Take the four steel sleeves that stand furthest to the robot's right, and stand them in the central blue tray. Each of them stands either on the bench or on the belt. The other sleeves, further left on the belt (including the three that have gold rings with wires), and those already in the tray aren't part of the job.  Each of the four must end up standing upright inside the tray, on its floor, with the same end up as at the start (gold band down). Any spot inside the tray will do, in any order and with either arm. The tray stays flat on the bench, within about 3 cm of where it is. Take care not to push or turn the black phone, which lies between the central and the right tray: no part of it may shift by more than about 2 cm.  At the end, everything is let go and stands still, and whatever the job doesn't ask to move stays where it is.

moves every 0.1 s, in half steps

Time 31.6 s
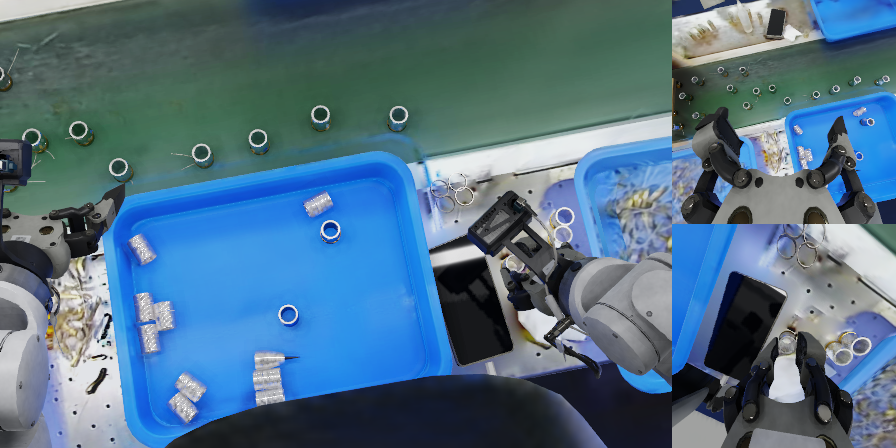C577 R548757298467588534572500569024e620672225 L424706310500559581600502499121e430701188

R500474500
R502454502
R504444502
R493440505
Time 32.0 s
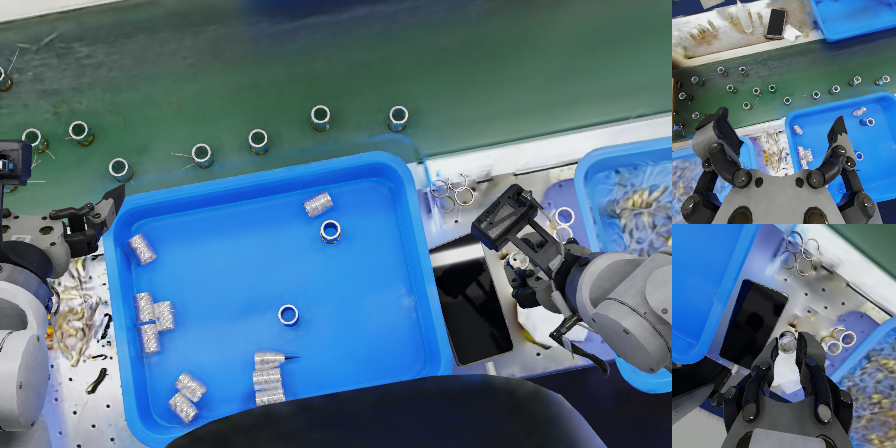C577 R548749298467589533572501569024e622668226 L424706310500559581600502499121e430701188

R483442504
R483462504
R493484505
hold
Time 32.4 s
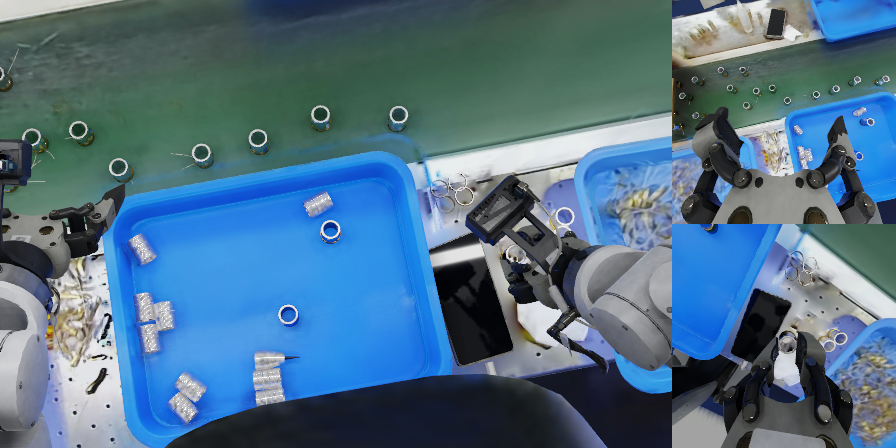C577 R545743299467588534572500569024e622668227 L424706310500559581600502499121e430701188

hold
R478498496
R455498491
R429494485
R425494487
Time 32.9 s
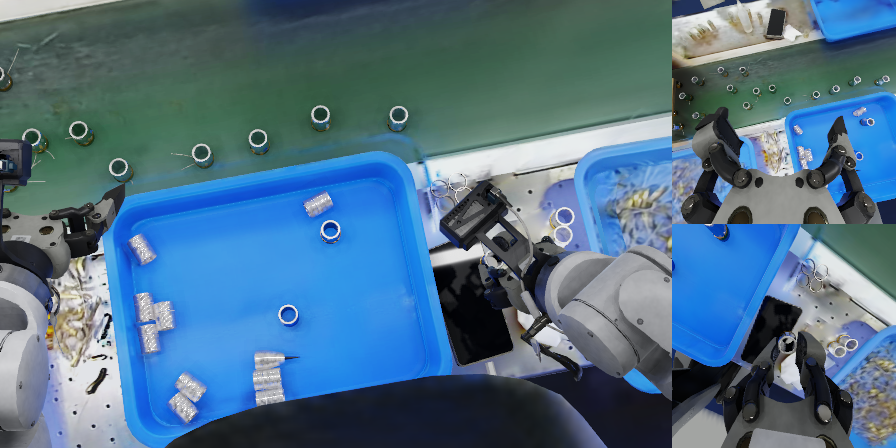C577 R538743297469589534573499569024e618674228 L424706310500559581600502499121e430701188

R421494486
R423494484
R421492484
R423492484
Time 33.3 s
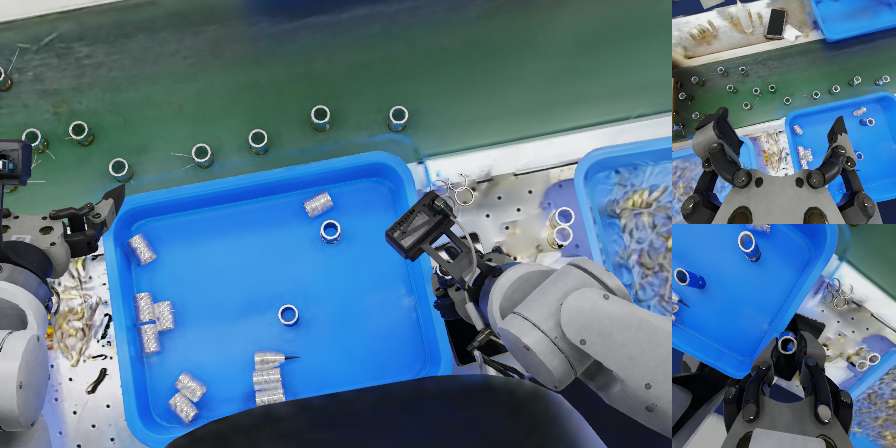C577 R524743294469589534573499569024e610683232 L424706310500559581600502499121e430701188

R423494486
R423496486
R425502487
R425506485
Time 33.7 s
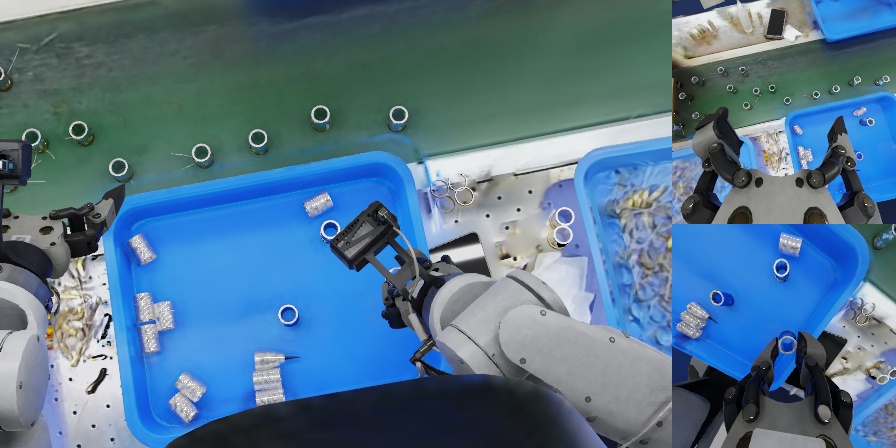C577 R510743291468588534572499569024e600690235 L424706310500559581600502499121e430701188

R433518485
R443526488
R463522492
R480524496
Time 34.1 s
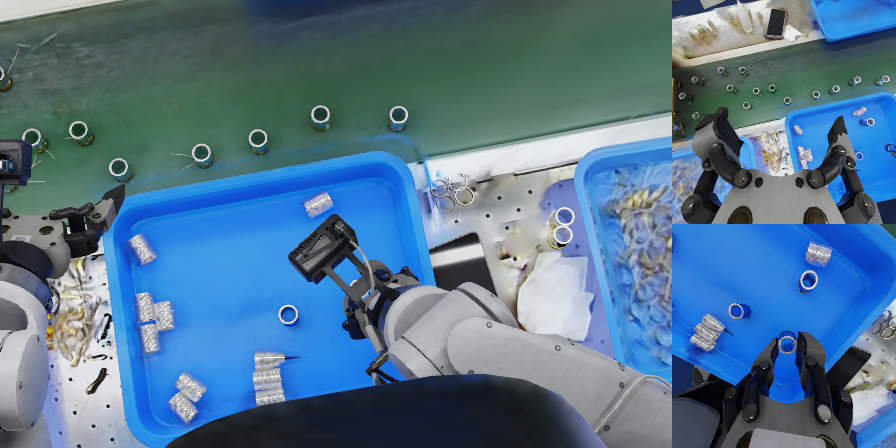C577 R501747289467588534572500569024e593694236 L424706310500559581600502499121e430701188

R490526499
R494530497
R494518495
R498514496
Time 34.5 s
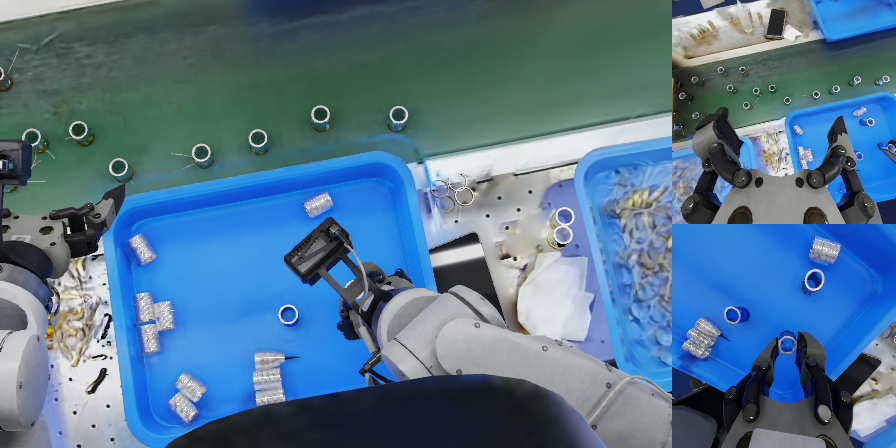C577 R500752289468588534572500569024e591695236 L424706310500559581600502499121e430701188

R498514498
R500518496
R500516498
R500516498
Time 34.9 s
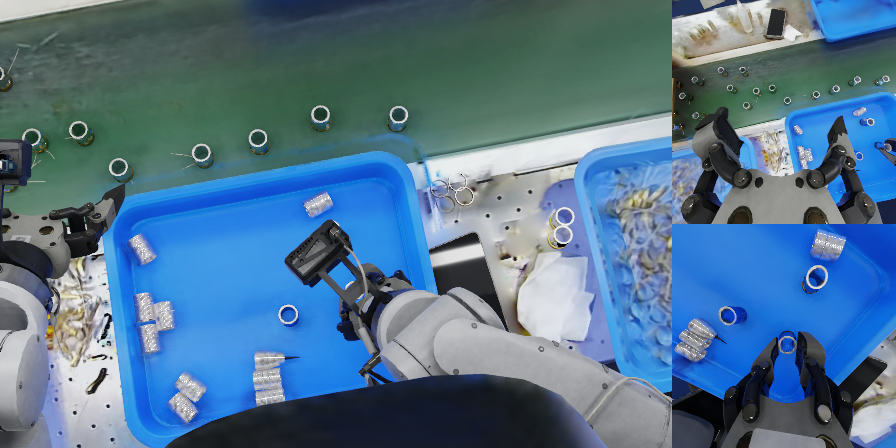C577 R500754290468588534572500569024e591696235 L424706310500559581600502499121e430701188

R500516498
R498512496
R498508496
R498504498
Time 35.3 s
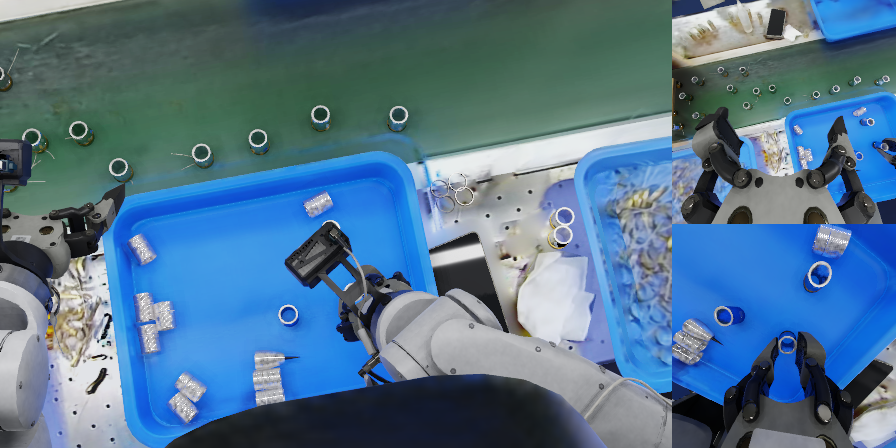C577 R499756289468588534572500569024e591696235 L424706310500559581600502499121e430701188

hold
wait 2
R500500498500500500524
R500500498500500500524
R500500498500500500520
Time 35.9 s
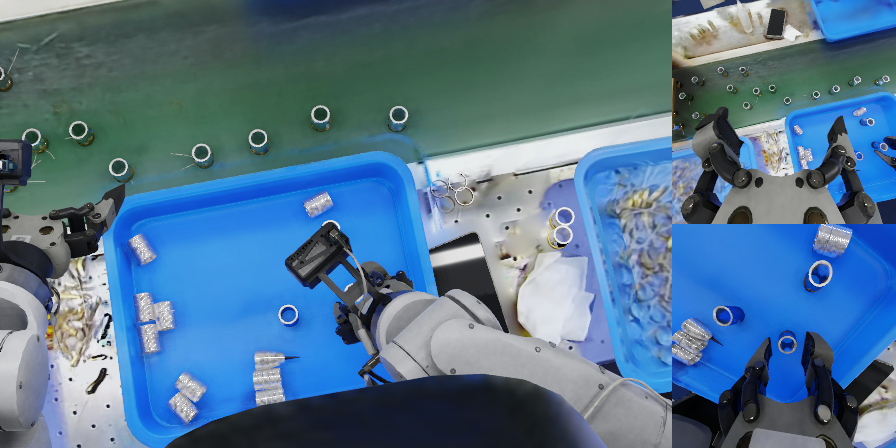C577 R500756289468588534572500569045e591696235 L424706310500559581600502499121e430701188

hold
hold
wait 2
R500474500
R502448500
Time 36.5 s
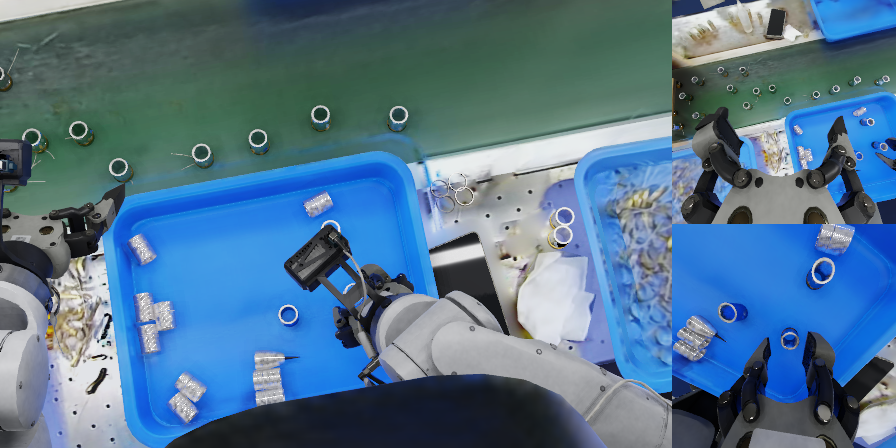C577 R499754288468589533572500569046e591696234 L424706310500559581600502499121e430701188

R515436512506510503500
R530442519508520505500
R549460517507530507500
R557474518509536507500
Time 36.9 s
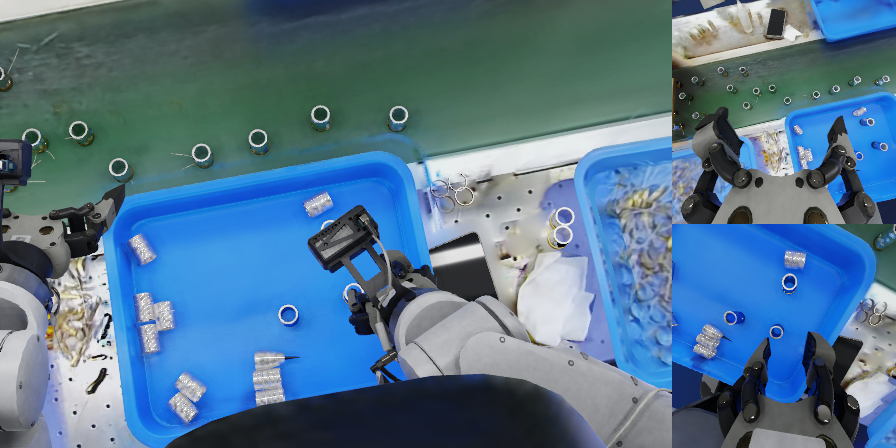C577 R506743292471585543583500556046e595694233 L424706310500559581600502499121e430701188

R563486516510536505500
R563492514510536505500
R565496516510538503495
R563498514510536503495e499512434
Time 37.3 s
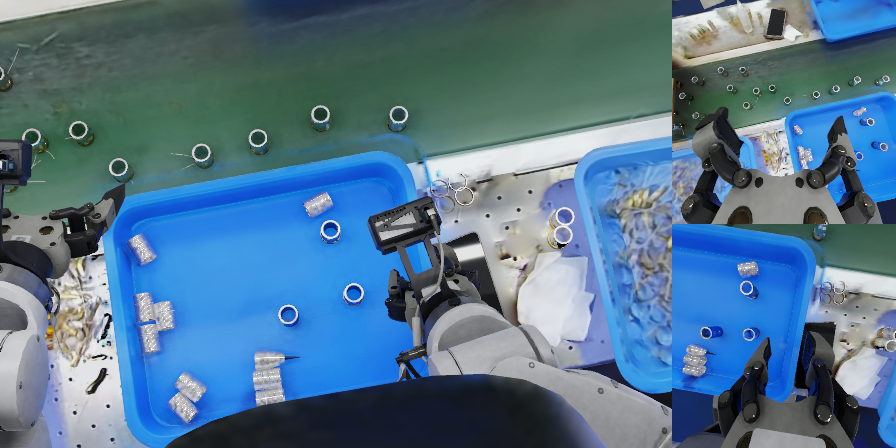C577 R518741296481580556595499532044e600693225 L424706310500559581600502499121e430701188

R561498516510536503495e487518426
R559502510508538505500
R559500512510538503500
R561498514510538501500e474516441
